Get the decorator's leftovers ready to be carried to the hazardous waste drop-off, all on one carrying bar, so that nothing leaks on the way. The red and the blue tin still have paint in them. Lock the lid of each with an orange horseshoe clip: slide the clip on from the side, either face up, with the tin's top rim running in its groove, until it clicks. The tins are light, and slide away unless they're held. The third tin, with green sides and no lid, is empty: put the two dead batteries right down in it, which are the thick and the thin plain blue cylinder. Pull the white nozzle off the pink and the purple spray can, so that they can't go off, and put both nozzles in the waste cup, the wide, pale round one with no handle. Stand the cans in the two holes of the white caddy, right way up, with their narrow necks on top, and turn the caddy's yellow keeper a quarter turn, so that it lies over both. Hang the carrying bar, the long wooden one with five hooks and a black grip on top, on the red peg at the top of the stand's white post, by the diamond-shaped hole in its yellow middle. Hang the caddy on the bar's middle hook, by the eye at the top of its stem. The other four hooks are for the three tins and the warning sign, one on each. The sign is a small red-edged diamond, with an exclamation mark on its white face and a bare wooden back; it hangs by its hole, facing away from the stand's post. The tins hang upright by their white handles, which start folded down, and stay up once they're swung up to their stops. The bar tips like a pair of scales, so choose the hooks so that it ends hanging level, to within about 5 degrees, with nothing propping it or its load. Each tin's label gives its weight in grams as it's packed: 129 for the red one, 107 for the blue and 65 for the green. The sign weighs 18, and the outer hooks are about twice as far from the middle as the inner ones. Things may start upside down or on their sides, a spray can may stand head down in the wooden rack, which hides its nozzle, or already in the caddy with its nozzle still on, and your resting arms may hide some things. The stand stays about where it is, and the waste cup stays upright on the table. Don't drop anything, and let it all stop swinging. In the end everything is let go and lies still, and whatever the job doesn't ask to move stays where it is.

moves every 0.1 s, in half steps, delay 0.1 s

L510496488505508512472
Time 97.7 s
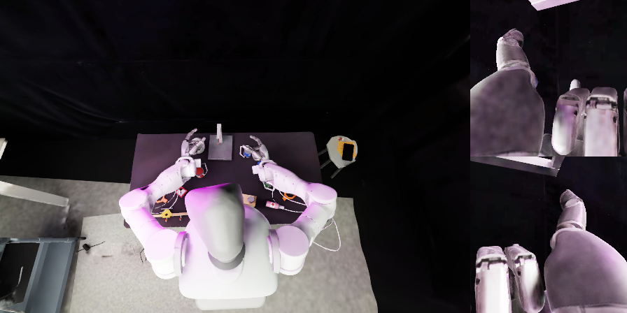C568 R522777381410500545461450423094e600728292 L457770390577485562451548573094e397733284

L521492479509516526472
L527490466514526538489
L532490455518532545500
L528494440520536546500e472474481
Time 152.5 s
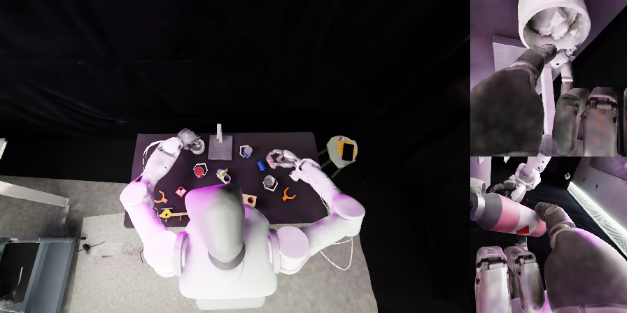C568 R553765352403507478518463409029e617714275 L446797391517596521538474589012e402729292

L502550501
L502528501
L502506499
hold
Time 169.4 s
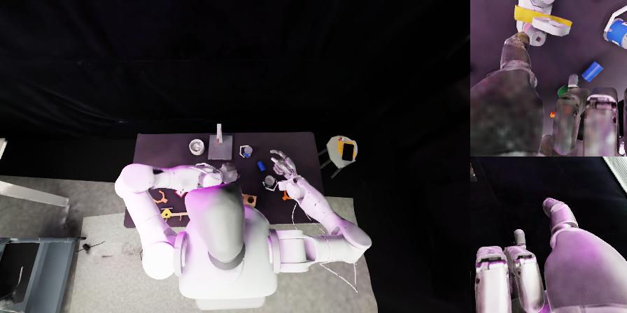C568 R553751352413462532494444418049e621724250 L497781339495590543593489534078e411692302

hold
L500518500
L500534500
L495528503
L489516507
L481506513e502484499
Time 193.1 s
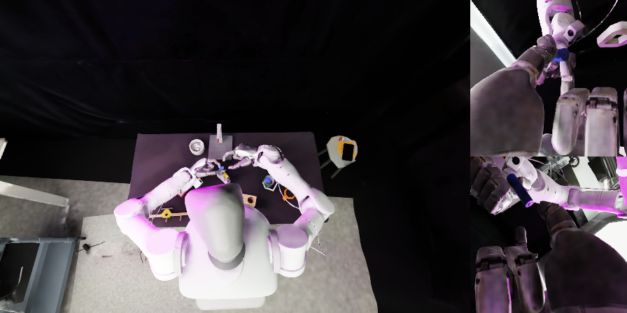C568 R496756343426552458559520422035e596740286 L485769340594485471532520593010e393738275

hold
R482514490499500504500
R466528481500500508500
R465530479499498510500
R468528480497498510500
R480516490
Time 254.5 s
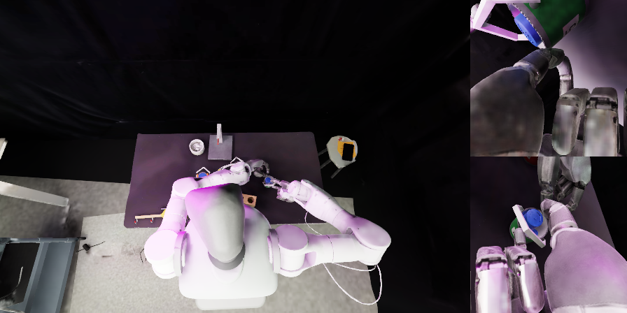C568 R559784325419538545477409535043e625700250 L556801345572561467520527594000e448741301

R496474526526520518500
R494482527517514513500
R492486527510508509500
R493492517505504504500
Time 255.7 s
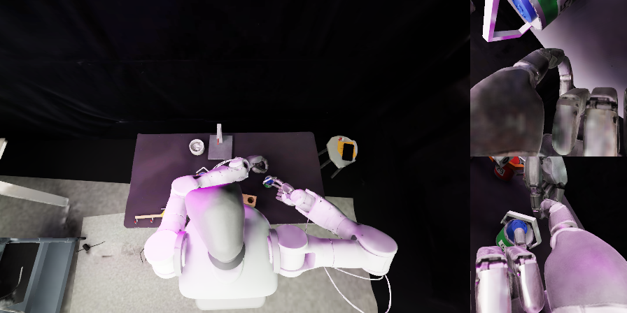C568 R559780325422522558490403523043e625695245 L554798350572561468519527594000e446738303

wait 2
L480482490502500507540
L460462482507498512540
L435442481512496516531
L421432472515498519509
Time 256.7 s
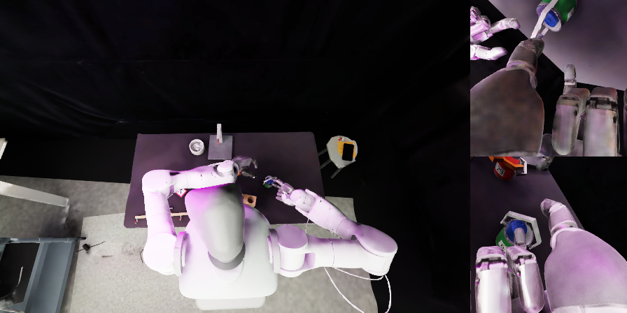C568 R559780325422522558490403523043e625695245 L528776340556580480510517598042e418717304

R476484510504496501500 L392454493492476512500
R451470517508492502500 L385468501483468507500
R428466531512480502500 L382482511476462503500e447410461
R412468543515470498500 L382492517471456500500e447436455
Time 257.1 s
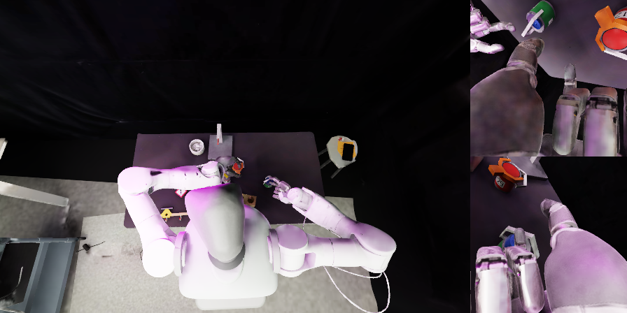C568 R550775329417518553489402517043e624700250 L504769339555582482487530595042e405698299

R409488554516456494500 L385498522468454497500
R410508563517446491500 L385504522466456496500
R414520564516442488500 L389524529463464491500
R418524563516442488500 L397540538460468486500
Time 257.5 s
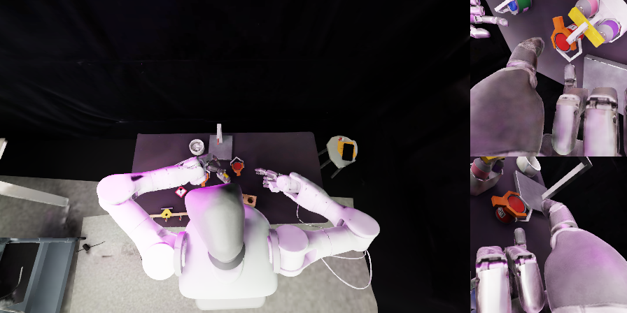C568 R532775341405520522479402498043e619711268 L480771344564574480462553576042e396692291

R418526565517440486500 L412562545460478482500e499512502
R418528565517438486500e418490634 L426574551463486478500e522516525
R417528567517438484500 L441574549468492480500
R417528569519438485500 L452574542470494481500
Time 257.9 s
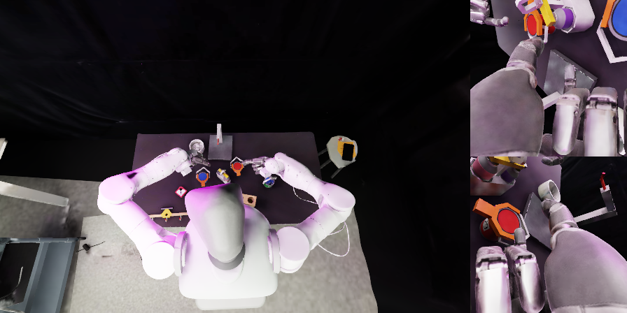C568 R515782356406530482475406475043e602716292 L463785354577557470463577552042e396698291

R424536565517438484500 L469562526477496485500
R433544564517440484500 L484554510486498490500
R467554547510458488500e371506555 L502544494493500494500
R498560529505476491500e401512531 L511540483e514510510
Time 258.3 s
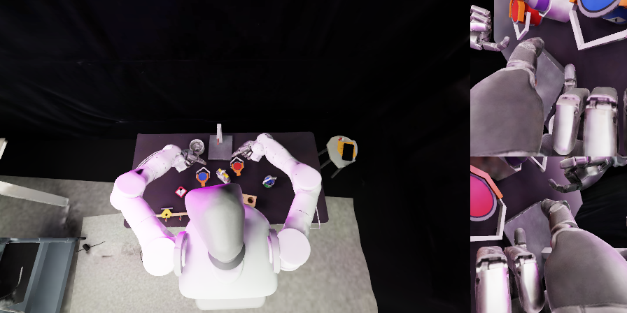C568 R503791369424543451480413456043e577718309 L459797357582546466469585542042e400706296

R517552520504486493500 L507522490e510500507
R521546508501492496500 L501504496
R513526504 L500500500
R502508499
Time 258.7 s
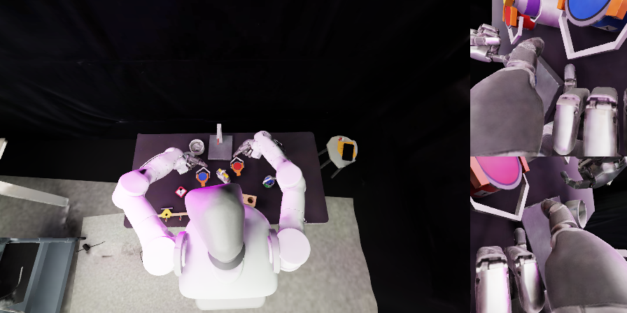C568 R507800372429547447479414453043e566721312 L460799356582546465470586542042e401707297

hold
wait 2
R501502482 L499500483
R503502463 L500500465
R506492473 L498490472
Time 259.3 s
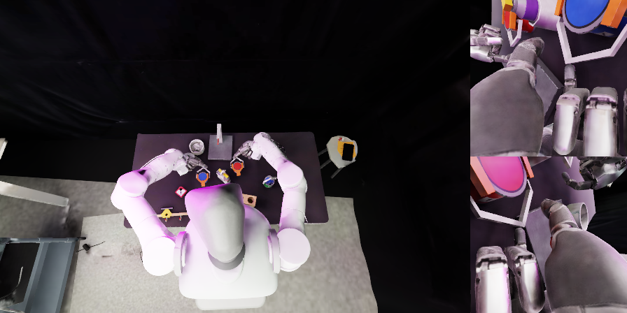C568 R507800368429546447480414453043e569720312 L460800352582546465469586542042e400706296

R506482485 L498482485
R504468493e518458503 L498468493
R502456499e515450506 L497458495
R502454494 L498454493
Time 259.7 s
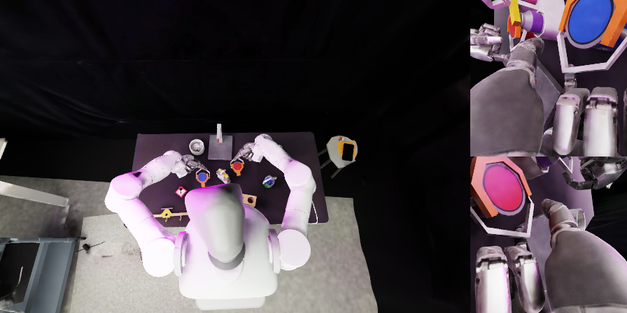C568 R507794366429546447480414453043e576713311 L460793350582546465469586542042e396702292

R504458487 L500456487
R506460479 L500460479e486462483
R504462474e523446494 L498462472e487460481
R505468470e518444495 L498468470
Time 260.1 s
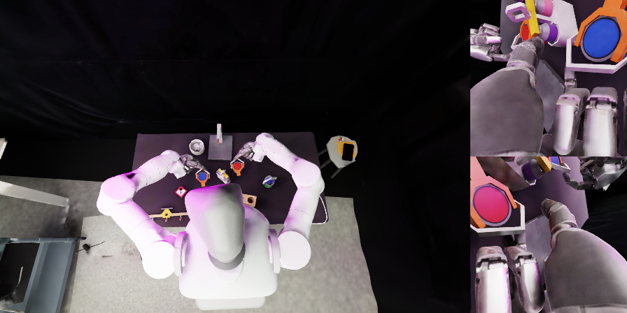C568 R508786361429546447480414453043e581705310 L460785345582546465470586542042e393696288

R505474468 L500474466
R505482468 L500482466
R507488471 L498488470
R505494485e501474498 L498494485e500482494
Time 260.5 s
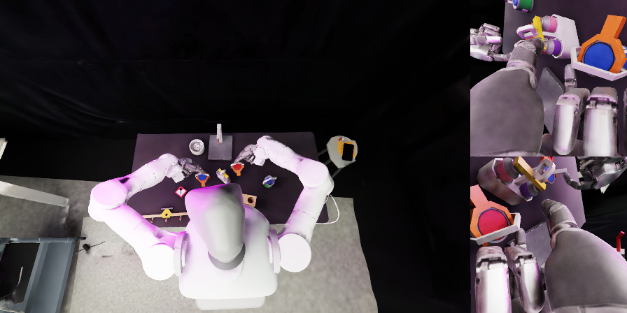C568 R508781354429546447480414453043e585698309 L460781338582546465470586542042e390692284

Re491480503 Le507484504
R498502514 L500500513
R497504524 L499504525
R494502527 L502502530
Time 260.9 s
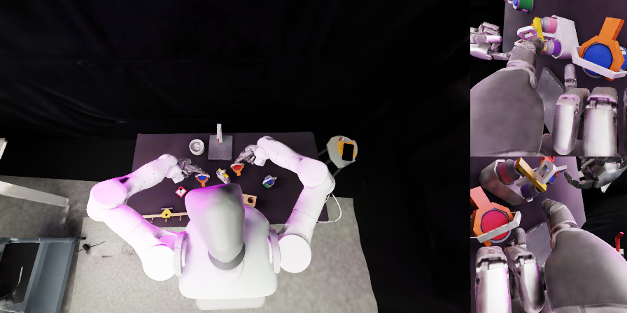C568 R509781356429547447479414452043e583696309 L460781340582546466469585542042e391691285

R495498530e464494514 L501498532
R497498518e474488509 L501498517e518490516
R498498506 Le510488509
hold
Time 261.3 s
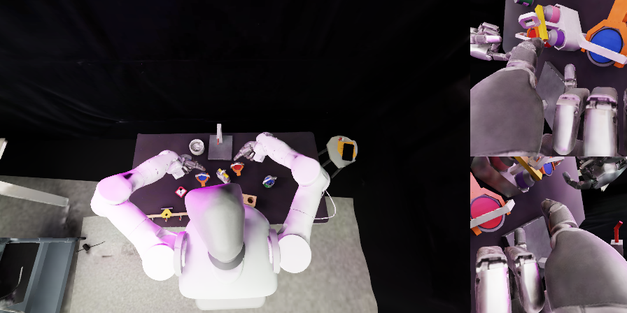C568 R508781360429547447479414452043e579696311 L460781344582546466469585542042e393690288

hold
hold
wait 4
L475506494508500500487
L449512489517500499487
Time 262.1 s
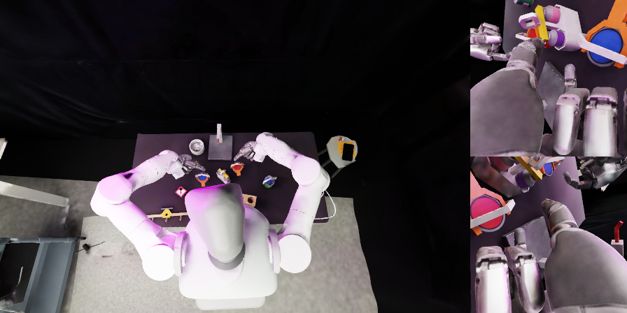C568 R508781360429546447479414453043e579696311 L458781343582547466470584544038e391691285

L419522484528500498494
L402526479532500497500
L398524465540500497500
L401520456549504498500
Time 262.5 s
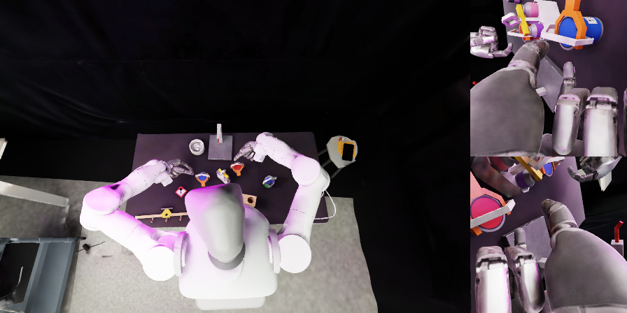C568 R508781360429546447479414453043e579696311 L439786338582553478472571564031e382696270

L425508442554508500500
L447498432558510503500
L473488436554512501500
L493490460535508500500
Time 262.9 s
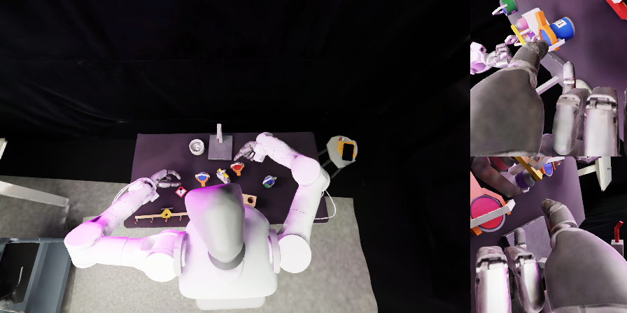C568 R508781360429546447479414453043e579696311 L427787325580560492479540589031e375709240

L489490453541508504500
L487498417548516512500e534520387
L481508396546518520500e535488391
L476530397522516532500
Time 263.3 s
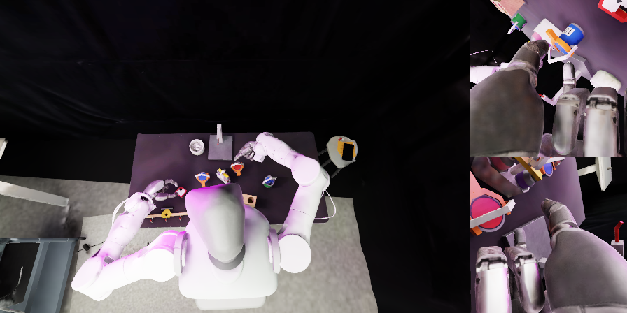C568 R508781360429546447479414453043e579696311 L425786309574567505488507599031e380720215

L471550402503512540500
L469558416489508543500e501440477
L470560426481504542500e486432504
L481548444482504532500
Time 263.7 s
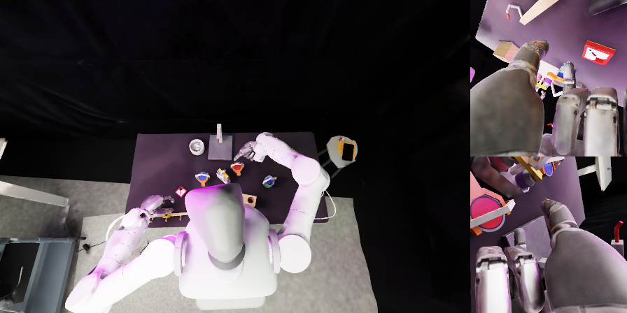C568 R508781360429546447479414453043e579696311 L418798291549587496492510599031e383712205

L486532462487502521500
L493516481495500511500e492480512
L497504495e492484512
hold
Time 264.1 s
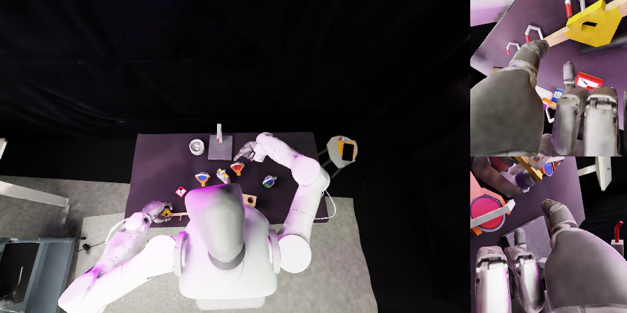C568 R508781360429546447479414453043e579696311 L417802286541591491491514599031e382707207

hold
hold
L509516498500500500492
L518534495500502500492
L520534496
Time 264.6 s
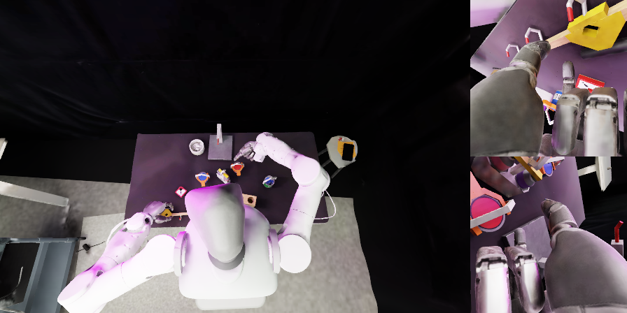C568 R508781360429546447479414453043e579696311 L419805286541591490492514599023e380707210

L515526498e480494546
L509518498e484490541
L507514498
L502510501
